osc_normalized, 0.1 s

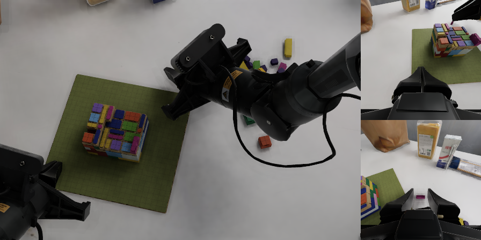R 376 -89 31, 72 39 -57, 48 -88 0, 33. L 270 133 13, 62 -40 -68, -54 -84 0, 0. Camera 8 -3 688, 39 -9 -92, -27 -96 -2

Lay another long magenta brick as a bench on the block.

[0.002, 0.002, 0.009, -0.052, 0.088, 0.004, 0.30, 0.002, 0.000, 0.000, 0.000, 0.000, 0.000, 1.00]
